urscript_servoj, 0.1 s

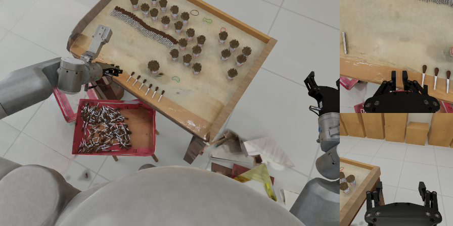R joints 11 11 0 -116 9 53 7, 568 -231 199, 95 15 -27, 16 -99 1, 69. L joints -86 93 110 -117 -106 26 32, 416 406 40, 60 4 -80, 8 -100 1, 13. Camera 114 41 791, 29 13 -95, 42 -91 0
servoj([0.1988, 0.1960, 0.0031, -2.0248, 0.1618, 0.9194, 0.1283]) # right
rq_move(0) # right
servoj([-1.5057, 1.6153, 1.9140, -2.0407, -1.8575, 0.4583, 0.5551]) # left
rq_move(209) # left

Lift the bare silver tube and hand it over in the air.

servoj([-1.5148, 1.6402, 1.9024, -1.9761, -1.8530, 0.4754, 0.5144]) # left
